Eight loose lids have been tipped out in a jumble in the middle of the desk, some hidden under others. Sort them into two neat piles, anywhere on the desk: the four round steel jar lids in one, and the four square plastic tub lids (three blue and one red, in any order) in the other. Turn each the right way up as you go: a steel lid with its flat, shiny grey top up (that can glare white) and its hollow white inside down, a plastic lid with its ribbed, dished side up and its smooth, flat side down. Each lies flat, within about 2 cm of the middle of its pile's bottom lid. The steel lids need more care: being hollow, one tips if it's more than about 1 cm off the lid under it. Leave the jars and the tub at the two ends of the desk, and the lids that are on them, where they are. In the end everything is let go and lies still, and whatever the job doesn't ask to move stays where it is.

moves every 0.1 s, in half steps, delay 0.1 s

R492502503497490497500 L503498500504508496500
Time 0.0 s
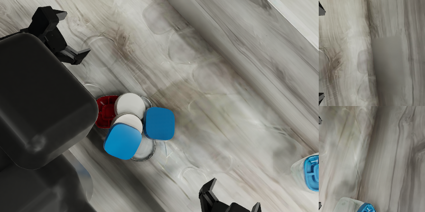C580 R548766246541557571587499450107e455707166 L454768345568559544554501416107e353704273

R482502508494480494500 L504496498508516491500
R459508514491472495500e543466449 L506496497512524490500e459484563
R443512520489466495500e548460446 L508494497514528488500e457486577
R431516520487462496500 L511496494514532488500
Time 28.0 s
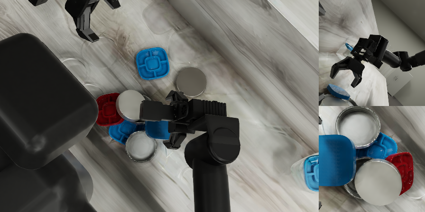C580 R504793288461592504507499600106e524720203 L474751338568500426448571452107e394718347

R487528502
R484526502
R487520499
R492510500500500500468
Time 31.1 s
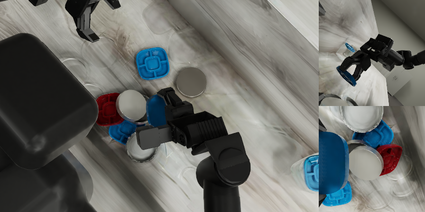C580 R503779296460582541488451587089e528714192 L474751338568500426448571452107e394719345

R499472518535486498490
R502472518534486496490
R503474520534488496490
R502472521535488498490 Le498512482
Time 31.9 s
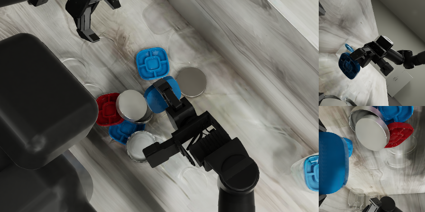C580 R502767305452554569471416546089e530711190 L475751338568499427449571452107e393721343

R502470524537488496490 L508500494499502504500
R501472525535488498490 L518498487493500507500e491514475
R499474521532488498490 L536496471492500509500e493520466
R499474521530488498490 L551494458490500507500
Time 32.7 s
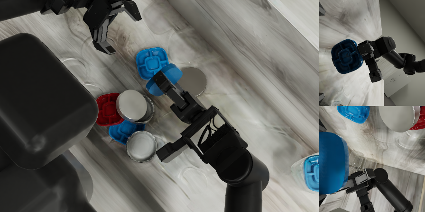C580 R503755313441520578463407496089e531712195 L489751328568500426441560446107e393724337

R498486514517494500490 L535492469494500506500
R499486513517494500490e492512514 L532496472494502506500
R497490511516494498490 L528494474494502503500
R497488509513496501490 L523494478494500503500
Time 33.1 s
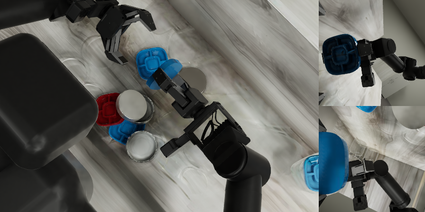C580 R502752315438513577462409485089e531713197 L495750323568500426439556444107e394726334

R499492507510496501490 L519494485
R500494506507498498490 L511496488499502501500
R499496507508498500490 L510498490497502503500
R496496504511496500490 L510496490496502504500
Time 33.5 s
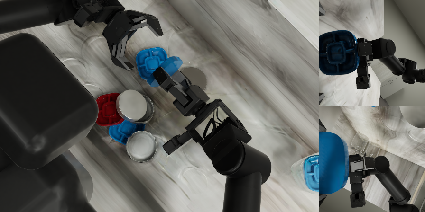C580 R503751316436508576462410477089e530714198 L499750320568500426438554443107e395726333

R496498504510496498490 L510496490
R499496504508496500490 L508496491497500503500
R499496504510496501490 L508496491496500504500
R499496504508496500490 L505496491
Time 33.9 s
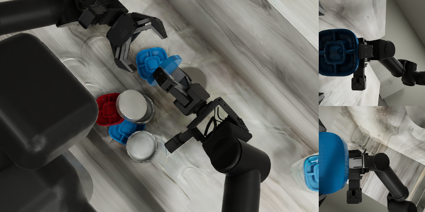C580 R503749317434502575463413469089e530715200 L501750318568501426436551442107e396727333

R497500503 L503498494
hold
R496500502
R496500502
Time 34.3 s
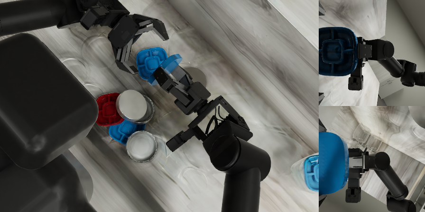C580 R503749317433501574463413467089e530715201 L502750318567501426436550442107e396727333

hold
hold
hold
hold
L514498488499500499500
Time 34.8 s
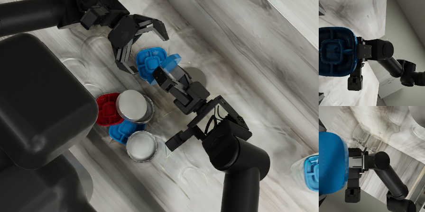C580 R502749317433501574463413467089e530715201 L502749317567500426436550442107e396727332

L529496475498498496500
L529496475
L522498480
L518498484
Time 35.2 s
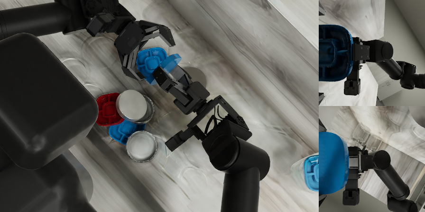C580 R502749317433501574463413467089e530715201 L506749313568499427437551441107e399728330

L517498483
L510498490501500499468
L504498496501500499468
L501498501500500500476
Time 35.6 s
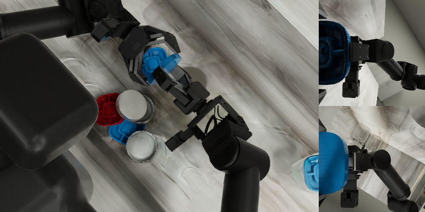C580 R502749317433501574463413467089e530715201 L508749311568499427438551441089e400729329

L500498500500502500487
L501498499500502500486
L501500499500500500486
R500500500500500500518
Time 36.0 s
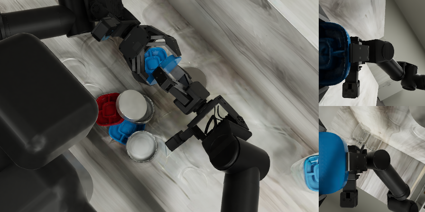C580 R502749317433500574463413467089e530715201 L508749311568499427437551441089e400729329

R500500500500500500518
R500500500500500500515
hold
hold
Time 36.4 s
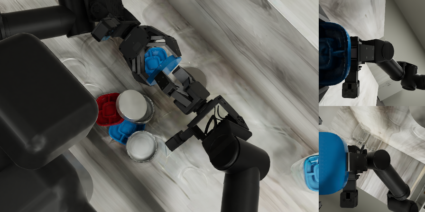C580 R502749317433500574463413467106e530715201 L508749311568499427437551441089e400729329

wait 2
R504504487497498492500 L494504506507500507490
R508510474494494483500 L490510513516500512490
R507520457488490475500 L485518522522500518490
R502528449485488469500 L484526523525500523490
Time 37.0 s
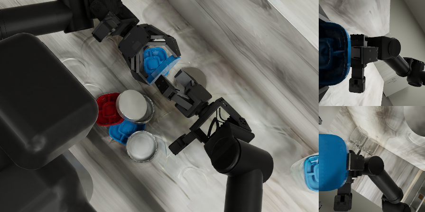C580 R503751313431511571455416469106e532712198 L507751313567512427433550446089e396727332

R496532446485488466500 L485530522529500525490
R492534448485488469500 L485530522529502525490
R489534448485488469500 L486528520527502523490
R489534448485488469500 L489530520527500523490
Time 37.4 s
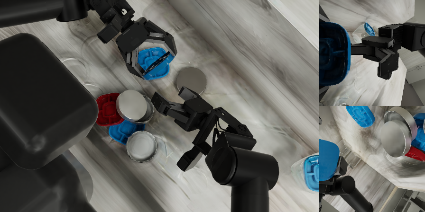C580 R502758303430532564440425473106e536707193 L505758317563535431424547455089e391724336

R486534448485488469500 L489528517527500523490
R485536449484488468500 L489528517527502523490
R483534451485488469500 L491528519527502523490
R485534452486488468500 L492530517527500523490
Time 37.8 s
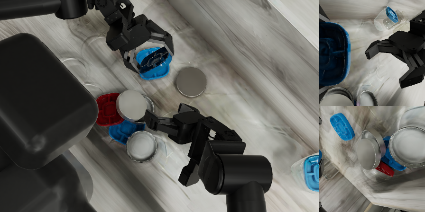C580 R499766292437557552424439475106e537703189 L502766321553562442415540465089e390722340

R483536451485488469500 L493530516527502523490
R482536452485486469500 L492528514526502525490
R480538454485486469500 L496528516527500523490
R479536455485488469500 L496528513526502522490
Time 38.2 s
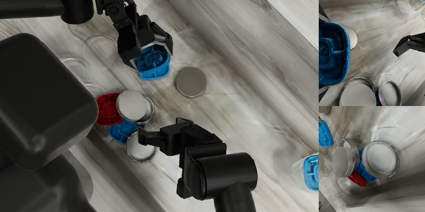C580 R497774284448574542415454474106e538702189 L500772325541580455409530472089e393721342

R478538460487488471500 L496528510525502523490
R479538461487488471500 L496528513527502523490
R482522475491492483500 L502514504516502512490
R481520482493492487500 L503514503512502511490
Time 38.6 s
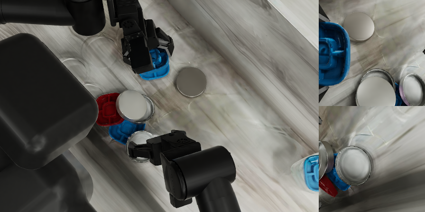C580 R493782276463588530409471471106e536706192 L499779327526592471405520478089e399722342

R490528479490492482500 L496520510516500515490
R483524481493492485500 L499518504514500514490
R487516488496496490500 L500512503509500508490
R490514490494496492500 L500514506512500508490
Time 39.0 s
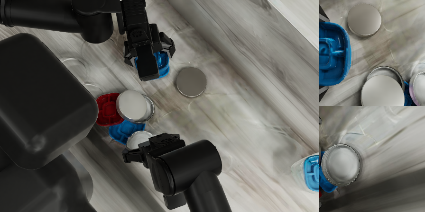C580 R492786273472593524407480469106e534710195 L498782329517596480403513479089e403723342

R493512493494494489500e502510527 L497516509514500511490
R494510494494494489500e505506530 L499514501510502510490
R500508497494496489500 L500512503509500508490
R499508499494498492500 L499512504509500508490
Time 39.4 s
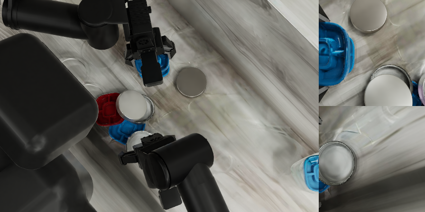C580 R491789271480596519407487466106e534712200 L497785330510599489402508480089e407723341

R497504500e510494515 L500512503513500512490
Re520484511 L500512503517500517490
R508502497 L504508498513502512490
R506502497 L503504500506502506490
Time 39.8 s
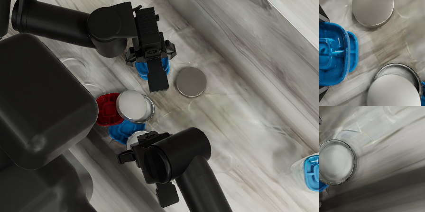C580 R490789272481596518407488466106e534712203 L497788330501600498402501480089e412724340

R503502497 Le506494508
Le503494508
L500498506
hold
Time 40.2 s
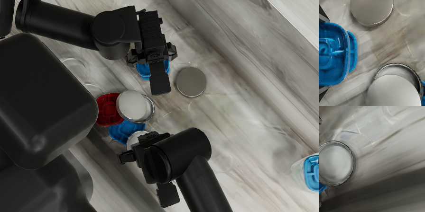C580 R491789271481597518407488466106e535711203 L497788330500600499402500481089e414723340

hold
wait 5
R494524500499496510500 L500530500503498500490
R490546502498494520500 L500558503
R497532497497498511500 L496544496
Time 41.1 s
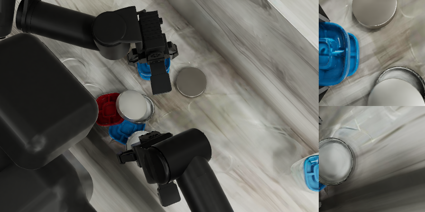C580 R489792272475595517408482464106e535711203 L498791331501600501402501480089e414723340

R499522499 L496532496
R493526504 L500536497
R489526503 L497532497
R487518502 L496520496
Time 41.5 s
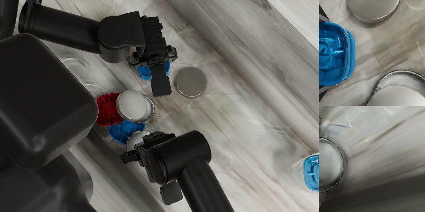C580 R489799272473595516409480465106e536711204 L498799332500600501402500480089e415724338

R490508502499498501468 L498508496500500500518
R493502502499498501468 L498504496500500500518
R496500502500500500476 L498504496500502500515
R497500500500500500490 L497504497500502500505
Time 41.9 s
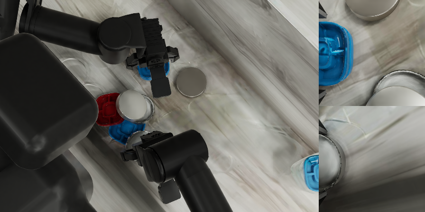C580 R488800272472595516409479464085e535712205 L498800331500600501402501480106e415725338

R497500500500500500490e506494503 L497502497
R497500500501500501490
hold
R510470496 L499470499
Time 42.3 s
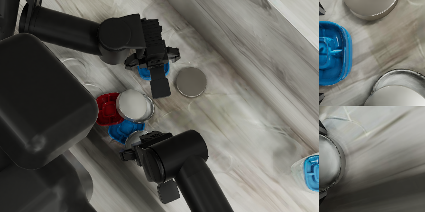C580 R488800272472595516409479464085e536711205 L498800331500600501402501480107e415724338

R514438491 L499436499
R513454501 L504454501
R507484507 L506484506
L502498504
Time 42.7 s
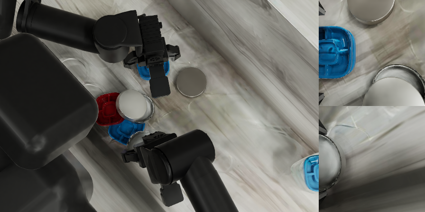C580 R489792271472595516409479464085e538709203 L497793330500600501402500481107e414724339

hold
hold
hold
hold
hold
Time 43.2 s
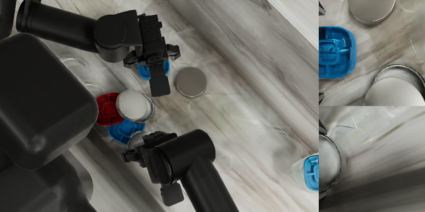C580 R490792271472595516409479464085e538708203 L497793330500600501402500481107e414724339

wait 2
R502486507503502508490 L501490499493498493500
R503474514508506518490 L500482497484498488500
R513462529513512524490 L497474497478500482500
R518454542515514528490 L496468496475500477500
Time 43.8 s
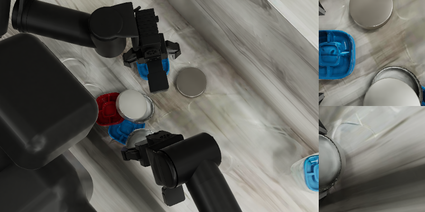C580 R489787274461589523411469467085e540705200 L498789330509599491402507480107e409723341

R520454549515514531490 L494464497474500475500
R521456550515514531490 L493464496473500477500
R522458549513516529490 L496464496474498478500
R524458550515516531490 L496466496474498478500
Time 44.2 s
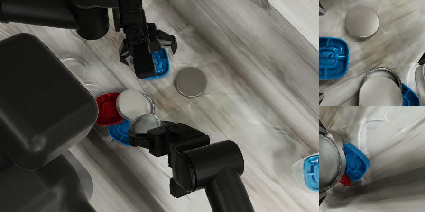C580 R491778284446576535416454470085e542701196 L498781328525593473404519478107e399721344

R521460550515514531490 L494466494473500477500
R520462549515514531490 L493466496473498477500
R518460550514516532490 L494466494474498478500
R518462550514516532490 L494468494474498478500
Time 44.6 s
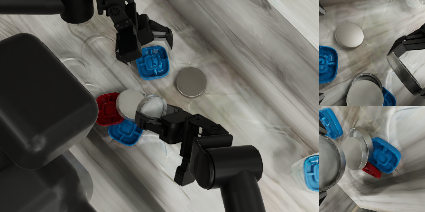C580 R495768295433555550428436473085e542701195 L499772326542578454410532472107e391719344

R517460552516514532490 L497468494473498477500
R515460551515514534490 L494470494473498477500
R514460552514514532490 L496470493474500478500
R516460553515514531490 L496470493474500478500
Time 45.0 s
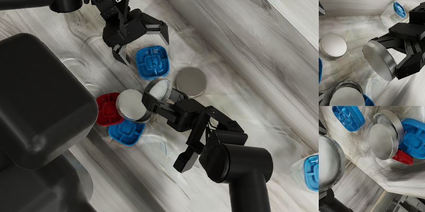C580 R498759306428532562442424472085e540704197 L499764324555558440416542464107e387719343

R516458553516514532490 L500468492473498477500
R515458551515514534490 L501468490473498477500
R511470538512514531490 L503468489473498477500
R508482524512512525490 L503472489475500479500
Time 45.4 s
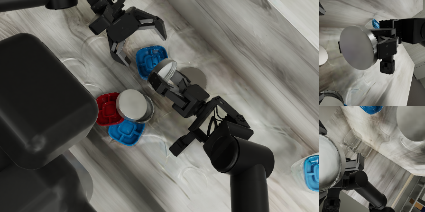C580 R501751315430510571456416468085e538708201 L499757322563537431424547456107e386720341

R503492511509506517490 L503484491484500488500
R500498506502502507490 L503488491487500490500
L504486490486500489500
L504488490487500490500
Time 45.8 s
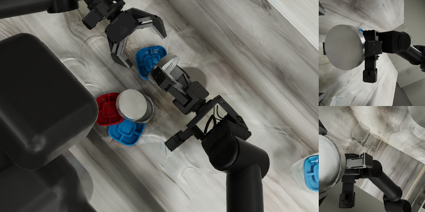C580 R502749317432500574463413466085e536710202 L500752321566520428430549449107e389723338

L504490490490500490500
L504490493491500492500
L505492491486500489500
L507494490481500485500
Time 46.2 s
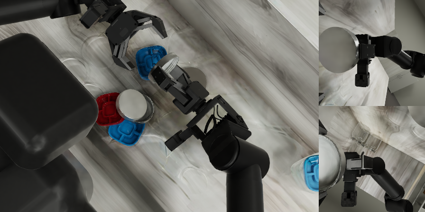C580 R502749317432500574463413466085e536710202 L500750319567510427433550446107e391724336

L507500490484500488500
L506500494494500494500
hold
hold
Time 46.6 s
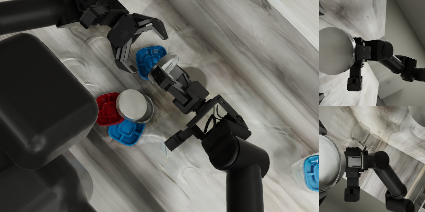C580 R501749317432500573463413466085e536710202 L501749318567500426436550442107e396727333

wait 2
L514496491496496496500
L528494479491492492500
L526496475493496496500
L519500480
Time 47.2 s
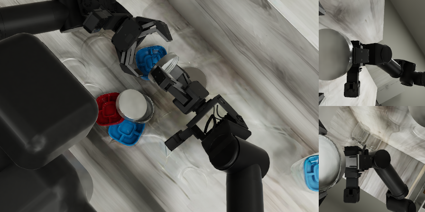C580 R502749317432500573463413466085e536710202 L505748315570495428439550438107e398728331

L515500484
L515498481
L508498488500500500468
L503498494500500500468
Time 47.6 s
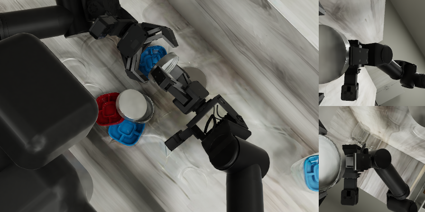C580 R502749317432500574463413466085e536710202 L508748313570496428439550438104e399729329

L500500500500500500475
L500500500500500500491
L499500499500500500491
L499500499500500500491
R500500500500500500522
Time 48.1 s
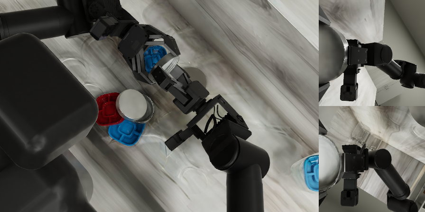C580 R502749317432500574463413466085e536710202 L508748312570496428439550438085e399729329

R500500500500500500522
R500500500500500500517
hold
hold
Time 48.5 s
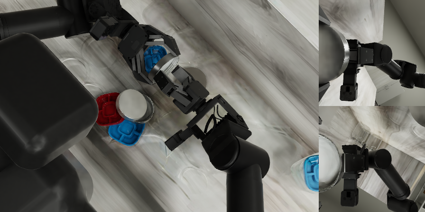C580 R502749317432500574463413466106e536710201 L508748312570496428439550438085e399729329

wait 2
R515502481 L500506506507500507490
R532502461 L502514510514500514490
R542506447 L503516511519500515490
R544504442 L506520508519500515490
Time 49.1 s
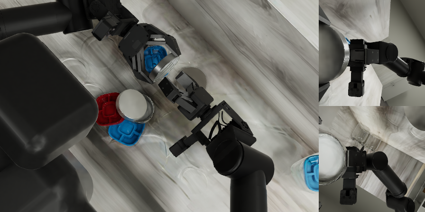C580 R505749312432500573464413466107e536708198 L508750313570505428436550442085e397728331

R542504441 L507518507517500517490
R544506439 L510518507517502517490
R542506438 L511518505519502515490
R542508441 L513518504519500515490
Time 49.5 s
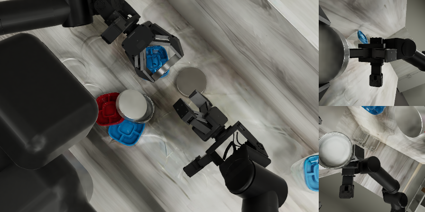C580 R513750300432499573464413466107e538703191 L510755314568523430430548448085e395726334

R544508439 L511516503519502518490
R544508439 L511516500519502518490
R544508439 L514514502519502515490
R537506450 L514522502522502518490
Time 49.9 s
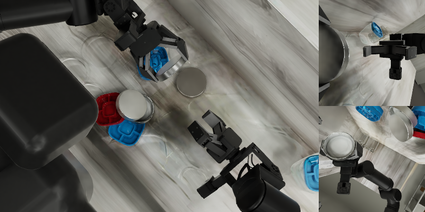C580 R521751288432499573464413466107e539698185 L512760315563542434423545455085e396725336

R531506458 L518526504526500522490
R519502477 L520524499527502523490
R508502491 L521522498527502523490
L523522499527502523490
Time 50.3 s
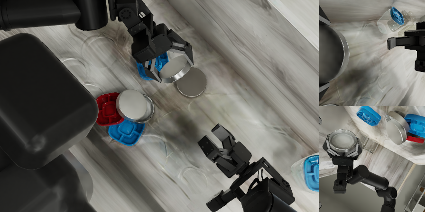C580 R526752281432500573464413467107e539695182 L515767316553564445415539463085e401725337

L521522498526502525490
L521522498526502525490
L523522497527502523490
L523524499527502523490
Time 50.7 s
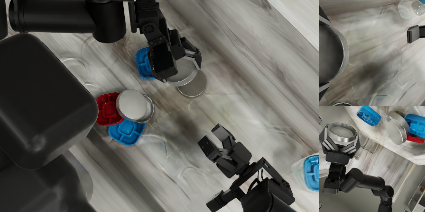C580 R526752281432500574463413466107e539695182 L518774316539583460409528470085e411725338

L521526498526504525490
L520526499526502525490
L520524499525502521490
L514514497516502512490
